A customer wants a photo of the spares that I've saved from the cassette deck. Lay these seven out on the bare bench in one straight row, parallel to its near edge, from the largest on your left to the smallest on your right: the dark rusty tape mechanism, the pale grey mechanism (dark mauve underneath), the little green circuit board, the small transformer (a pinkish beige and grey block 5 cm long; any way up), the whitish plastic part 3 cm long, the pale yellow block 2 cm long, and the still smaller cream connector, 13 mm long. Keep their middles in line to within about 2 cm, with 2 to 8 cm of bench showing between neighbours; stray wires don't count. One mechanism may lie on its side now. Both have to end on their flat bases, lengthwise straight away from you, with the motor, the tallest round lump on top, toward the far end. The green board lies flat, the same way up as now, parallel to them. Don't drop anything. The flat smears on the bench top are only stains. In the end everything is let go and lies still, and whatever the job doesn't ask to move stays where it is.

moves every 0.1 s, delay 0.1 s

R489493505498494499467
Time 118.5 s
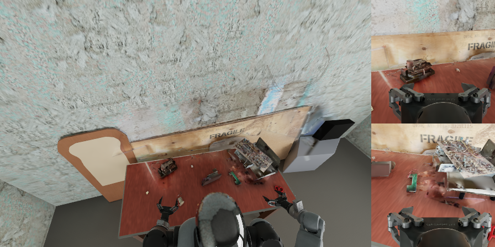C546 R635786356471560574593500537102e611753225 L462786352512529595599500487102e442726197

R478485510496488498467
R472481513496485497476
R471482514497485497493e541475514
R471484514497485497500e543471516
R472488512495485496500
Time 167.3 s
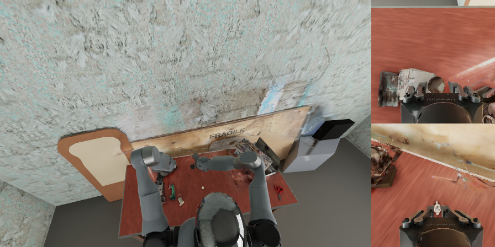C546 R502815426474587542585500552016e590697364 L430805382460592493485501599049e445652350

R499480502
R499492502
hold
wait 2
R502499487500498500490 L500488500
R502500473500495500490 L500475500
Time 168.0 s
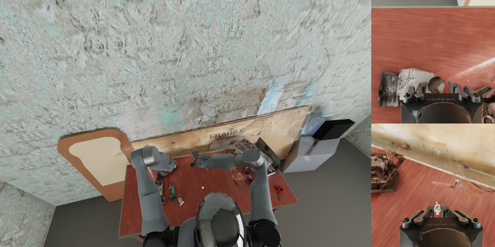C546 R502809426473587542585500553016e592693364 L430805381460592493485501599049e444652349

R502500467500494500490 L501475503502493497500
R502500466500494500490 L502484502502487495500
R503500467500494500490 L503491508502484494500
R503500466500494500490 L506494515503483494500e498500499
R502499467500494500490 L507496518503482494500e502501502
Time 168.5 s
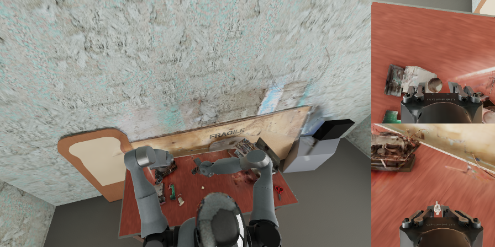C546 R503809409470587539579500561016e598691362 L431796383469594488466501594049e440647345

R502499466500493500490 L504497518503483495500
R502499467500493500490 L503498518504483495500
R503499466500494500490 L506498517504482495500
R503498467500494500490 L507497517504482495500e507500502
R503499466500494500490 L506496517505483495500e512497502
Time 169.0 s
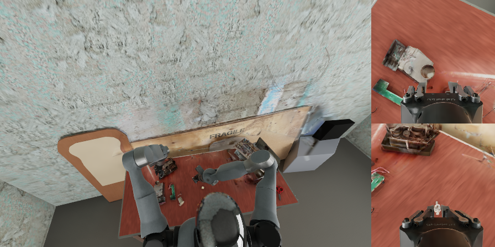C546 R504809392465587535571500570016e602689360 L435795390483597485437501578049e438648345

R502500467500494500490 L502494517505484497500
R502501466500494500490 L503494517505483497500
R502509475500495501490 L504494517506482496500
R501517482500495501490 L505493516506483496500e508494499
R502521490 L505493515506483497500e515493500
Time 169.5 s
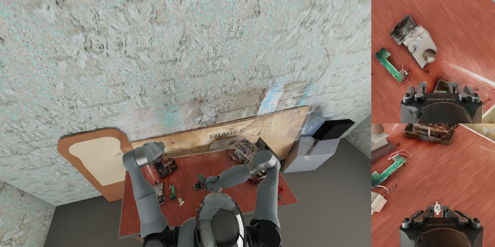C546 R505811378462587532564500577016e605689360 L438793397495599489415501553049e439648345

R500520496e489507504 L503493516506483499500
R499511500500500500517e489501504 L502494514506483499500
R500504500500500499517 L503494512506483499500
R499500501500500500514 L503495510506483499500
R499499502 L503496509506484499500
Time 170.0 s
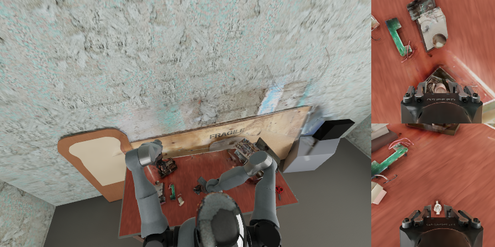C546 R506818375461587531563500578029e602691361 L441790405500600500402501522049e442645344

R500499502 L502497508506484499500
L502497507506483500500
L502497505506483501500
Re495495501 L502497504506483501500e489496493
Re495495501 L501498503505483501500e483498493
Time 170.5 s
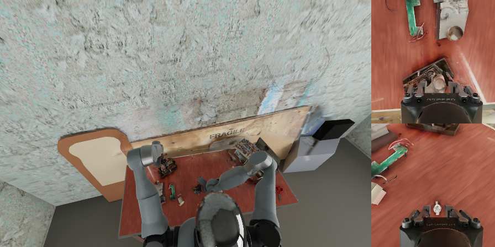C546 R506817376461587531563500578031e602691361 L442789409499599511401500490049e445642343

L505498503505483500500
L505498502503491500500
L503498501503491501500e491500497
L502497504505485502500e489501497
L505498503506483502500
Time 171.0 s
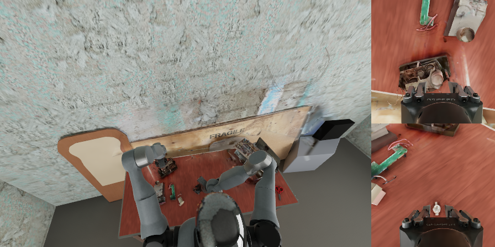C546 R506817376461587531563500578031e601690361 L442788411493598518407500464049e440641341

L504498503506483502500
L503499500503491501500e496501500
L502500499e493502499
hold
hold
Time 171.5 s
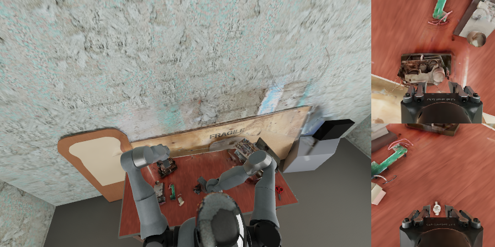C546 R506817376461587531563500578031e601690361 L442787413487596523414501448049e439642341

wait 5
L497512499
L495524499
L494529501
L493525505e489523512
L495517506e488519508
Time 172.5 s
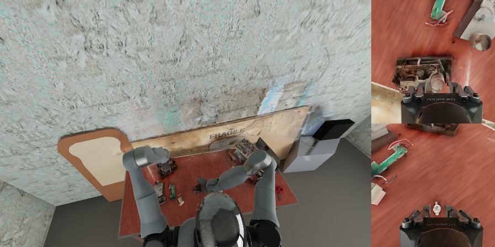C546 R506817376461587531563500578031e601690361 L441797412487597522414501448049e439647345

L498511505
L500504505500500500460
L499501503500500500460
L500500502500500500462
L500500501500500500468
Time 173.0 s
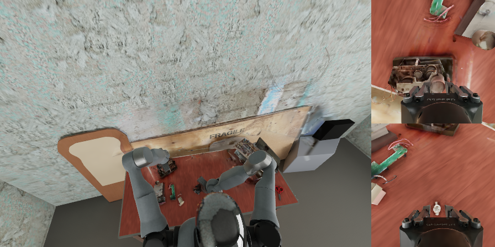C546 R506817376461587531563500578031e601690361 L440801413487597522415500448032e436652347

L500500501500500500468e496502500
L500500501500500500468
hold
hold
L500492501
L500485501
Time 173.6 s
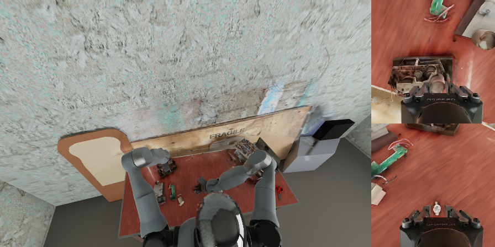C546 R506817376461587531563500578031e601690361 L440801413487597522415500448032e435652347

L499475502
L499469504
L499479503
L500491503e494498495
L500498501e494501498
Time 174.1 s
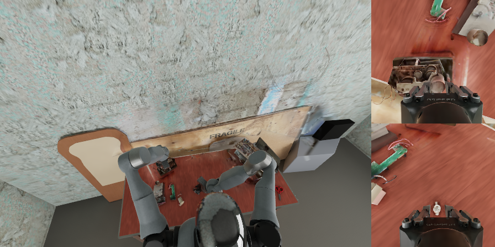C546 R506817376461587531563500578031e601690361 L440792413487597522415500448032e434647343

L501497502
L501497503
L501496503
L501496503
L500498502
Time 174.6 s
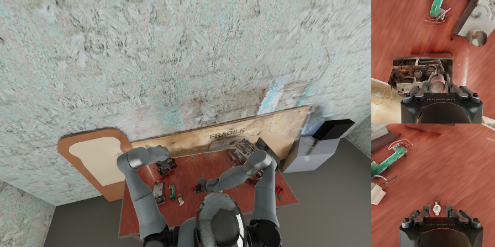C546 R506817376461587531563500578031e601690361 L440792413487597522415500448032e433647342

hold
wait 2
R499496500 L494490494500507500490
R499491500 L487480488500515500490
R499488500 L483476483500517500490
R501488500 L483478480499517500490
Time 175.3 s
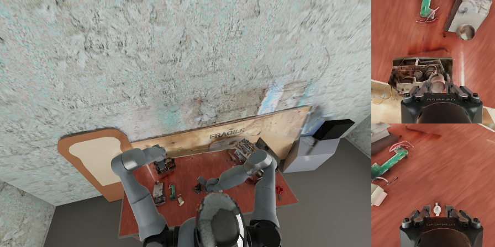C546 R505815376461587531563500578031e601688361 L437786411490596524408500461032e429642337

R501489499 L484479479499517500490
R501489498500499499500 L483479480499517500490
R502491496499496499500 L484479479499517499490
R502492494499494498500 L483480480500517499490
R504494494499494498500 L481483479500517500490
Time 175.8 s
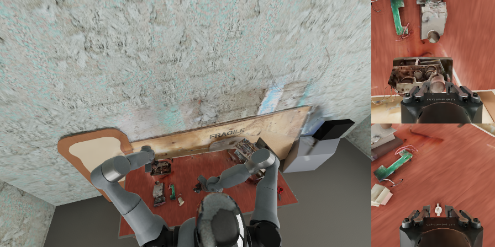C546 R506810374461588529560500580031e602684360 L428774402498597526400500495032e418635320

R503494493498494498500e505494497 L480487476499516500490
R504496492498494497500 L479494475499516499490
R502495491499494498500 L478499475499517499490
R503497489499494498500 L477501473499516499490e492498480
R505500487499494498500 L477501474499516499490e498495483
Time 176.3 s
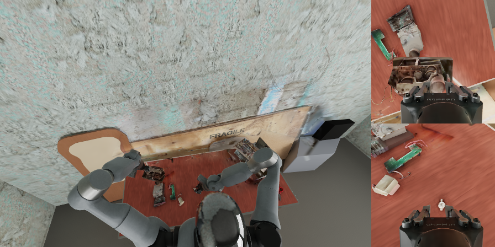C546 R507808370462590522551501586031e603680359 L416769391507597525404500528032e407634304

R505500487499493497500 L476500475499517500490
R505500487499493497500 L475500477500516500490
R504499488499493498500e501497499 L475499477500516500490
R505500487499493497500 L475500476500517500490
R505499488499494497500 L475503477500516500490
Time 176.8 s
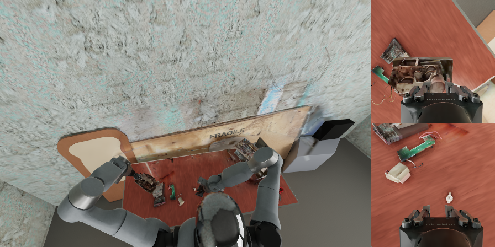C546 R509808364463592515540500592031e603677358 L405770378515597521419500559032e404634296

R504499488499494497500 L475505478499516500490
R505499487499493497500 L479514481499516500490
R504498487499493497500 L482523485500516500490
R505498488499493497500 L490530489499517499490
R504498488500493497500 L494533493499517499490
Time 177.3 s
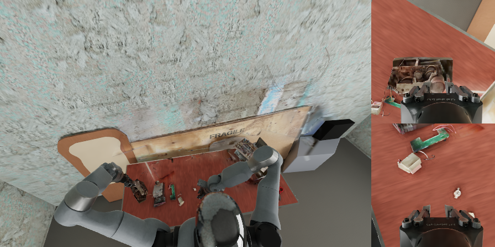C546 R511807358466594510529501596031e601674358 L395777369521597515443499582032e399638295

R505498488500493497500 L497533499500517500490
R504498487499493497500 L498532500500516500490
R503499493499496498500e492490499 L500519501500509500490
R503498494500497499500e492490499 L499516501499506500490
R504498493500496498500 L499518502500508500490
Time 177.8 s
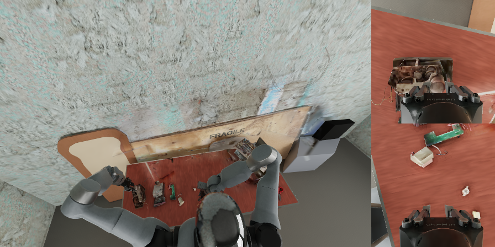C546 R513806353470595505519501598031e598670358 L394791368524597509466500594032e394649303

R503499492500496498500 L499519498499507500490
R502500496 L499512499499504500490
R502499495500497499500 L500509501
R503499494500496498500 L500510500
R503499494500497498500 L500510498
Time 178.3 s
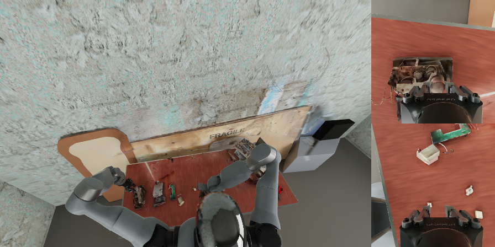C546 R514806350471596504514501599031e596667358 L394798368525597507475500597032e392654307

R502499495500497499500 L500508499
R501499496 L499505499
R502500496500498499500 L500502499500500500515
R503499495500497499500e494494499 L500501499500500500515
R503499494500497498500e493493499 L500502499500500500513
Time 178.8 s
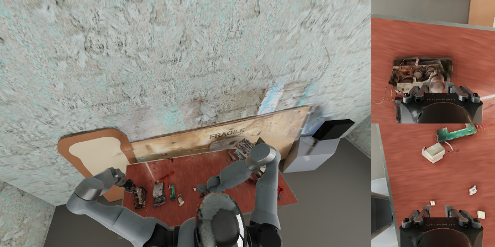C546 R514805348473596502510501599031e595666358 L394800368525596507475500597037e391656308

R503499495500497498500 L500503497499500501505
R502499496 L500502497
R501499498 L500502497
L500502498
L500501498
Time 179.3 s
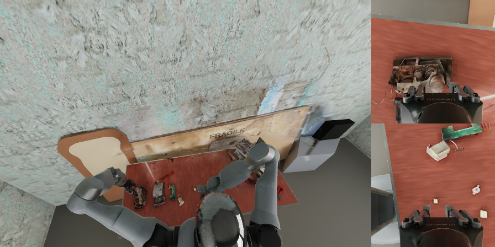C546 R515805346474597501507501600031e593665358 L394800368525597507475500597046e392656308

hold
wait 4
R496512499500494500500
R493525498501488500500
R493530497500491500500
R494528497499495500500e493529510
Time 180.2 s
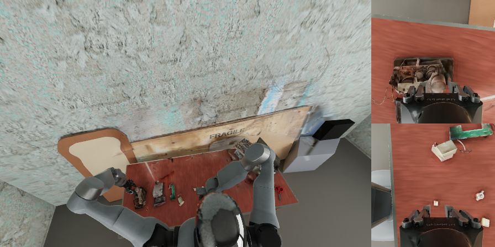C546 R513811346474597500496499600031e590668360 L394801368525597506475500597046e392656308

R496521498e500526507
R497515498
R498507500499500500468
R499503500500500500468
R499501499500500500480e504506501
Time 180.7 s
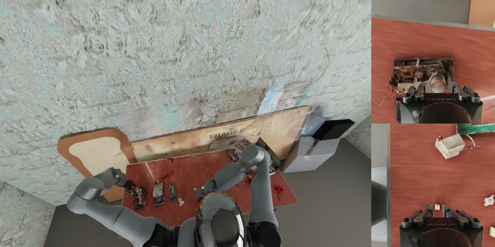C546 R512818346474597498493500600011e588676363 L394801368525597506475500597046e392656308

R500501498e504506500
R500501498
hold
R500494499
R500486499
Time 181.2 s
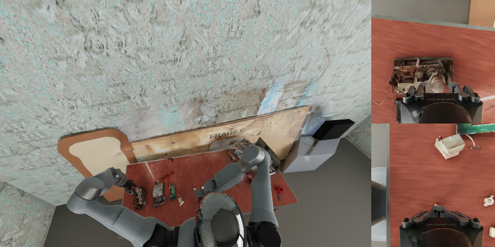C546 R512818345474597498493500600000e589677362 L394801368525597506475500597046e392656308

R499477501
R500472501
R500482501
R500494501
hold
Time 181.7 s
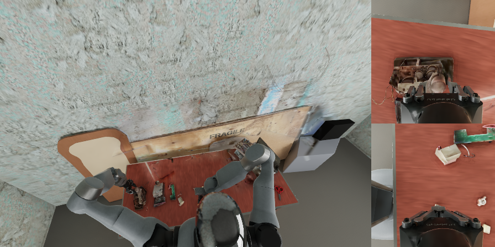C546 R511809345474597498492500600000e591670360 L394801368525597506475500597046e392656308

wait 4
R500504501500500500532
R500508501500501500532
R500513501500501500525
R500514500500500500508
R500512500
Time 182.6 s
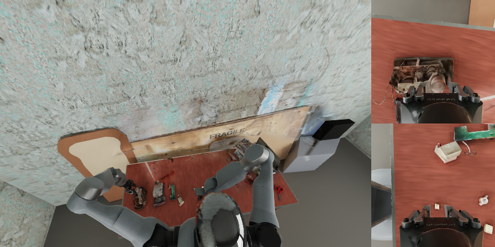C546 R512812345474597498493500600031e591673361 L394801368525597506475500597046e392656308

R499510501
R499508501
R500507501
R500507501
R499505501
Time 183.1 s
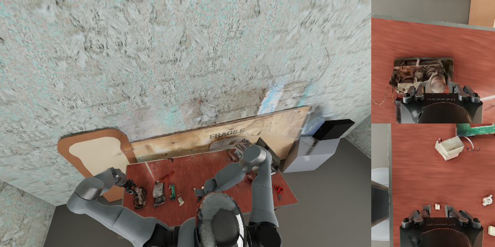C546 R512816345474597498493500600031e590676362 L394801368525597506475500597046e392656308

R499505501
R499505501
R500505500
R500503501
hold
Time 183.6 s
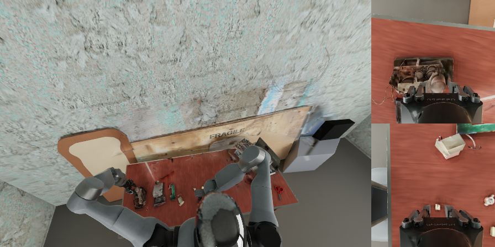C546 R512818345474597498493500600031e589678363 L394801368525597506475500597046e392656308

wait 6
R500501500
R500502500
hold
hold
hold
hold
hold
R500501500
R500501500500500500468
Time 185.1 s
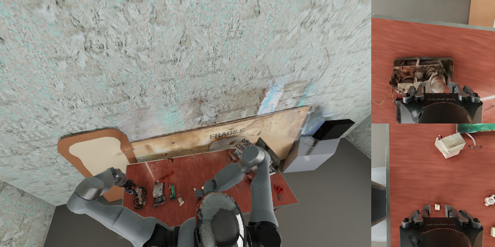C546 R512819345474597498493500600031e589678363 L394801368525597506475500597046e392656308

R500500500500500500468
R500500500500500500479
R500500500500500500491
R500500500500500500491
R500500500500500500491
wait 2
R500493500
R500485500
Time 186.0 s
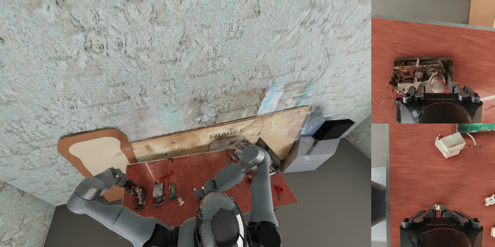C546 R512819345474597498493500600009e589678363 L394801368525597506475500597046e392656308

R500475500
R500469500
R499480500
R500493500
R501499498
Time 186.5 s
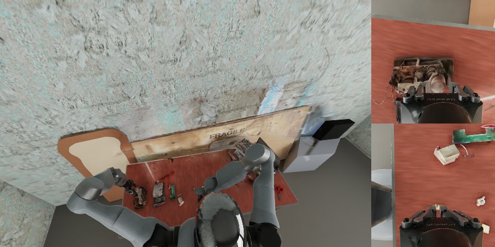C546 R511809346474597499493499600009e591670360 L394801368525597506475500597046e392655308

hold
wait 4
R508501511499503500491 L500488500
R516502522499505500491 L500475500
R520503531501507500491 L508474500500493501500
R520503529501507500491 L516479497500485501500
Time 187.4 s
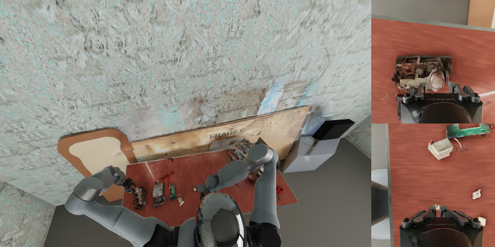C546 R516809350474597498498501600009e595669359 L394794368524597507472500596046e393651306

R520502528501506500491e509492495 L528489493499483501500
R520501529500506500491e507490495 L534497492498483502500
R521501530500507499491 L539501489498483501500
R521501531501507499491 L539501490498483501500
R520500529501507500491 L539500491498484501500
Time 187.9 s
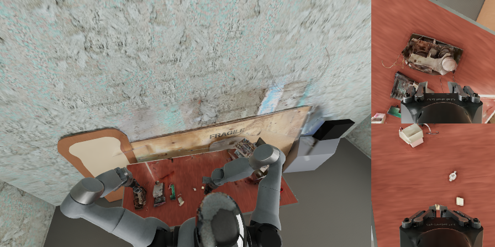C546 R526810364475597501509501600009e601667356 L407790366516598512442499581046e398642301

R520500529501507500491 L539499493498484501500
R521501529500507500491 L539500492498484501500
R521501530500506500491e503495497 L539500492498484501500
R516510524501506500491e498502502 L539500492497484501500
R511519517501505500491 L538501491497484500500
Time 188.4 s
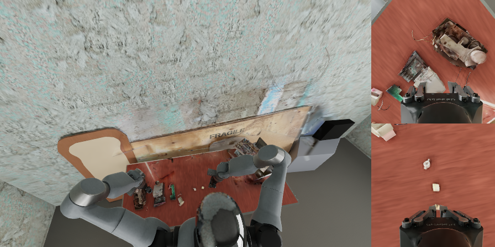C546 R536811377475597504521501598009e605666354 L424790363508599513418499557046e399641301

R506523506 L538501492498483500500
R503521502 L537501492497483500500e515495524
R500512500501500499518 L537501491497484501500e521493529
R500505500500500499518 L535501493498484501500
R500502500500500500514 L536502492497484500500
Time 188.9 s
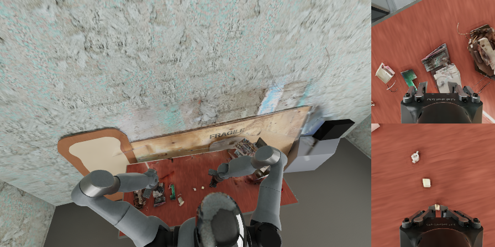C546 R538818380475597506524500597016e604671357 L442790359503599511403500526046e405640311

L535501494497484500500
L535503495498484500500
L534506494498484500500
L534508493497483500500
L534508494497483500500
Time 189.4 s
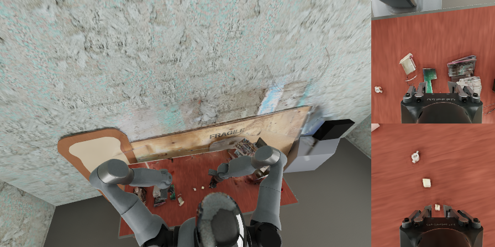C546 R538819380475597506524500597025e604671357 L460792355500600506400500493046e414641325

L520505499499491499500e507510516
L516505500499493499500e503511512
L519507499499488499500
L521507499499490499500
L512504500499494500500
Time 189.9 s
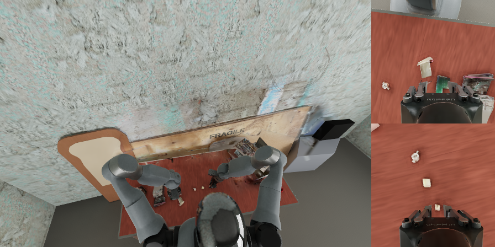C546 R538819380475597506524500597025e604672357 L471795353500600502404500471046e420646334

L509503501500495500500
L510503501500494500500
L510504500499495500500
L509503501500496499500
L507502501500497499500
